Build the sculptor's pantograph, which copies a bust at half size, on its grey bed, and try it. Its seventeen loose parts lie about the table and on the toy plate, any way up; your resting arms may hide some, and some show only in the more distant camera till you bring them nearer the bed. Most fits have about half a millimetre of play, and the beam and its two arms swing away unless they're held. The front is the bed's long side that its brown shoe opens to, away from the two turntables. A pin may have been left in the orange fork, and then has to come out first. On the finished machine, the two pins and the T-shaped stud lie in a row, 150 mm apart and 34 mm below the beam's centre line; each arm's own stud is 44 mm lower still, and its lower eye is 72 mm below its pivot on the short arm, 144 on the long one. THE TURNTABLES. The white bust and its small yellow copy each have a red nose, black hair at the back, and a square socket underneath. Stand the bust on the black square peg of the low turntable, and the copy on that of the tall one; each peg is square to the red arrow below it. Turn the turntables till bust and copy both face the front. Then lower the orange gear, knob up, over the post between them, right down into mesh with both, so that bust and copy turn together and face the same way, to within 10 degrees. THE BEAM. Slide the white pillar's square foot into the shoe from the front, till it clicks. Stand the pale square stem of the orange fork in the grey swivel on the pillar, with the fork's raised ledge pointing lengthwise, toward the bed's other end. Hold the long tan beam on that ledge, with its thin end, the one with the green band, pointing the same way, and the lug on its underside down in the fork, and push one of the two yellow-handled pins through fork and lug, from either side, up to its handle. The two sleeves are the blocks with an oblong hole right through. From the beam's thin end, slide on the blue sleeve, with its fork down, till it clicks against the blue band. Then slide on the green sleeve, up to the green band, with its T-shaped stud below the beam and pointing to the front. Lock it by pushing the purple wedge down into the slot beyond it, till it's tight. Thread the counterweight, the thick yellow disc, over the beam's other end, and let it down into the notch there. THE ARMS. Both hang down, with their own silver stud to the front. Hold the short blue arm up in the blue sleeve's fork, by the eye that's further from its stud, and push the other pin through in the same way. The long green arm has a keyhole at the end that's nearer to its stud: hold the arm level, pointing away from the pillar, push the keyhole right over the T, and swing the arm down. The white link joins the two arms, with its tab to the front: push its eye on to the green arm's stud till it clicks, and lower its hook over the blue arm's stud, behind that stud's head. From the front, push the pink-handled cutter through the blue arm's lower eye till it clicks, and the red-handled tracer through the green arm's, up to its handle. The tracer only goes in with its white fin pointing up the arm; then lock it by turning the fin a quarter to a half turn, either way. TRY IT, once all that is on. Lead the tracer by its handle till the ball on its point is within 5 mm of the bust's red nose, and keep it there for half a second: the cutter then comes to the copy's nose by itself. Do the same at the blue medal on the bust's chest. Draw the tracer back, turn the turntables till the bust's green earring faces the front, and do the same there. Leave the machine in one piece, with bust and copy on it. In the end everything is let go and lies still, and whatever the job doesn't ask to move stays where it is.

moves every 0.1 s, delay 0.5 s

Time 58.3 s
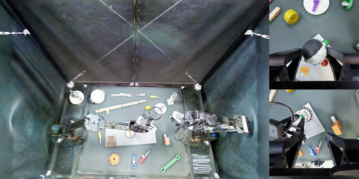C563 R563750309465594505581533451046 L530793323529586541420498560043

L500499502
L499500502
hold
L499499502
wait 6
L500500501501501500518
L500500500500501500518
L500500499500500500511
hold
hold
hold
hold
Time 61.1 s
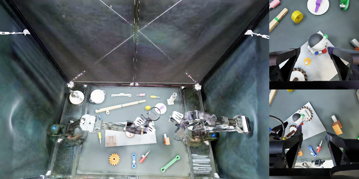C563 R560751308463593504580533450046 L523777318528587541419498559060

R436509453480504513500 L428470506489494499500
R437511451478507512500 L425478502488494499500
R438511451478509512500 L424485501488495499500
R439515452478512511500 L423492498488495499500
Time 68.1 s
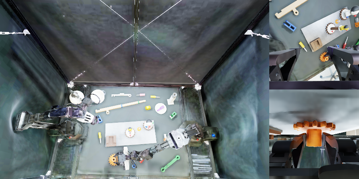C563 R461808256413548492509499400031 L435746315539592506413535534060

R497488502 L503510499499500504500
R497488502 L502510499499501504500
R498489503 L502510498499501504500
R498490502 L503510498499501504500
R498489501 L503509498499501504500
R498490503 L502510499499500504500
R498489501 L502510499499500504500
R498489502 L503510498499501504500
R498489501 L503510498499501504500
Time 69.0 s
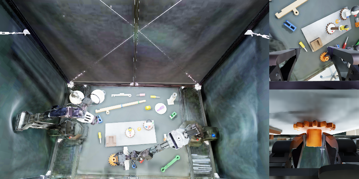C563 R461808256413548492509499400031 L435746315539592506413535534060

R498490502 L503510498498500504500
R498490502 L503510499499500504500
R498488501 L503510499499500504500
R498490502 L503510499499501504500
R498489502 L503510499499500504500
R498489501 L503510499499500504500
R498490503 L503510499499500504500
R498490502 L502510499499500504500
R498489502 L502510499499500504500
R498489502 L502510499499500504500
R497478502 L502510499499500504500
R497467502 L502510499499500504500
R498455501 L503510499499501504500
R496441502498501504490 L503511498499501504500
R497427511497504508490 L503510498499500504500
R499418521497507512490 L503510498499500504500
R505417537499512514490 L502510499499500504500
R510422549502516514490 L503510498499501504500
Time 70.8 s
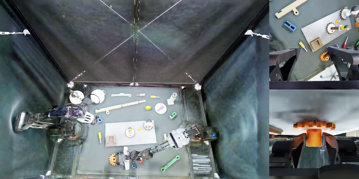C563 R461806257414551493509501400031 L435746315539592506413535534060

R518429557504519513490 L502510499499501504500
R524434560504521513490 L503510498499501504500
R531442561504523512490 L502510498499501504500
R536447561505525512490 L502510498499501504500
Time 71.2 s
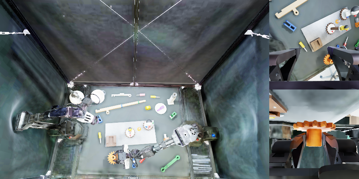C563 R461789261411545496504501400031 L435746315539592506413535534060

R544450559505526511490 L503510499499500504500
R549455557504526511490 L503509498499500504500
R556462551503527509490 L503510499499500504500
R561469547502527508490 L503510499499501504500
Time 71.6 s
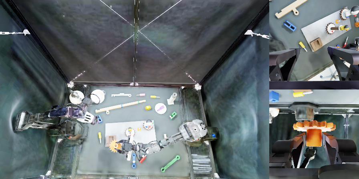C563 R469767282408531523477505403031 L435746315539592506413535534060

R566485536499528504490 L502510498499501504500
R569500528495528501490 L502510498499501504500
R552528512489522495490 L502510498499501504500
R533550499483516491490 L503510498499501504500
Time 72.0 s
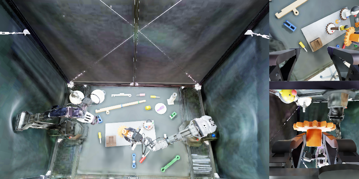C563 R482756301416521550450506414031 L435746315539592506413535534060

R514558494483510491490 L503510499499500504500
R503560494484506491490 L503510499499500504500
R498549497489503494490 L502510498499501504500
R497539502493502497490 L502510499499501504500
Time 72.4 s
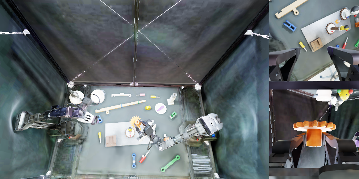C563 R506756315441524577421502438031 L435746315539592506413535534060

R497530505497501500490 L503510499499500504500
R499527505 L502510499499500504500
R500523505 L502510498499501504500
R500519504 L503510498499501504500
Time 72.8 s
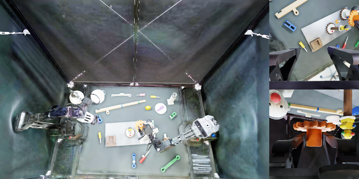C563 R510779313452546575416501446031 L435746315539592506413535534060

R501510504 L503510499499500504500
R501502503 L502510499499500504500
R500498503 L502509499499500504500
R500498503 L502510498499500504500
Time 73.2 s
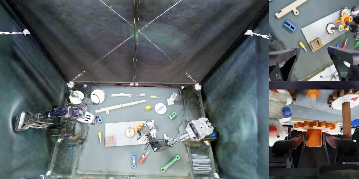C563 R509790314454549574415499447031 L435746315539592506413535534060

R500498502 L502510499499500504500
R500497503 L502510499499501504500
R500497503 L502511498499501504500
R500497502 L503510498499501504500
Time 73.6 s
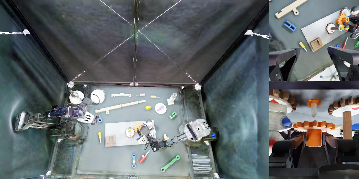C563 R509793314453549574415499447031 L435746315539592506413535534060

R501497502 L503510498499501504500
R500497502 L502510499499500504500
R500497502 L502510499499501504500
R500497501 L503510499499500504500
R500497502 L503510498499501504500
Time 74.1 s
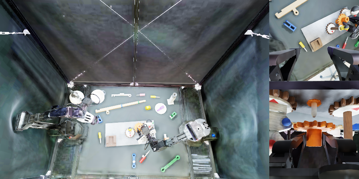C563 R509793315453548574415499447031 L435746315539592506413535534060

R500497501 L502511498499501504500
R500497501 L502510499499500504500
R500496501 L502510499499500504500
R500497501 L502510498499501504500
R501497502 L502511499499500505500
R500497501 L502510499499500504500
R500497501 L502510499499500504500
R500496501 L503510499499500504500
R500497501 L503510499499501504500
R501497502 L502510499499500504500
R500496501 L502510498499500504500
R500496501 L503510498499500504500
R500498500 L503510499499501504500
R501500500500498501490 L502510499499501504500
R501501499 L502510498499501504500
R501502499 L502510499499500504500
R501501499 L503510498499501504500
R500503499 L503510499499501504500
L502510498499501504500
L503509498499500504500
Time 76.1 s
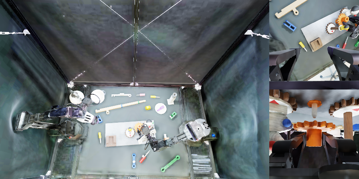C563 R509794315453548574416499446031 L435746315539592506413535534060

L503510498499501504500
R500498499 L502510499499501504500
R500498500 L502510499499500504500
L502510498499500504500
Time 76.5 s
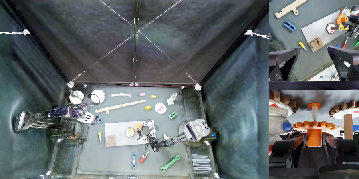C563 R510795315452548573416499446031 L435746315539592506413535534060

L502510498499501504500
R500498500 L502510499499500504500
R500498499 L502510499499500504500
L503510498499501504500
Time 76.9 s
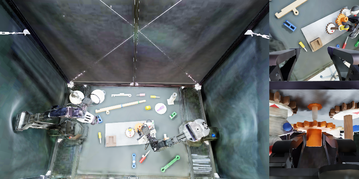C563 R510795315452548574416499446031 L435746315539592506413535534060

L503510499499501504500
L503509499499500504500
R500498499 L502510498499500504500
L502510498499501504500
R499498499 L503510499499501504500
L503510499499500504500
R500498500 L502510498499500504500
R499498499 L502510499499501504500
L502511499499501504500
L503510499499500504500
R500498500 L503510498499500504500
L502510498499500504500
R499498499 L502510499499501504500
L502511499499501504500
R500498499 L503510499499500504500
R499498498499498500508 L502511498499500505500
R499498498499498501500 L503511498499501504500
R499500497 L502510499499501504500
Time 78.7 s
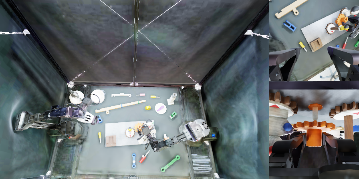C563 R510795315452548574416499446031 L435746315539592506413535534060

R500503499500499500500 L502510498499501504500
R500506499 L503510498499501504500
R500506499 L502510498499501504500
R501508499 L502510498499500504500
R501508499 L502510499499500504500
R501507500 L503510498498500504500
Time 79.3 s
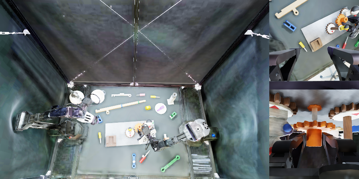C563 R510796315451548572417499444031 L435746315539592506413535534060

R501509499 L502510498498500504500
R501510499 L502510498499501504500
R501511499 L503510499499500504500
R500511499 L502510499499500504500
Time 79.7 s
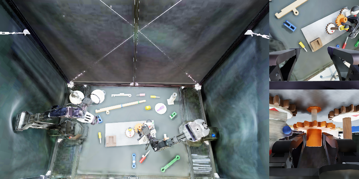C563 R509797314450548572417498444031 L435746315539592506413535534060

R501511499 L502510499499500504500
R501510500 L502511499499501504500
R501511499 L502511499499501505500
R501511499 L502510499499500504500
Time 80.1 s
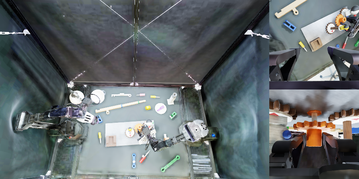C563 R510799314450548572417498444031 L435746315539592506413535534060

R501511499 L502510499499500504500
R501511499 L503510499499500504500
R501508500 L503510499499500504500
R500505500 L503510499499500504500
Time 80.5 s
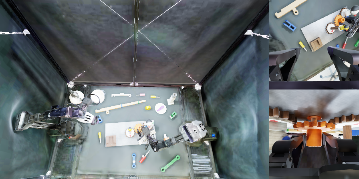C563 R509801314450548572417498444031 L435746315539592506413535534060

R500503500 L502510499499500504500
R500502500 L503509499499500504500
R501503501 L502510499499500504500
R501503501 L502510499499500504500
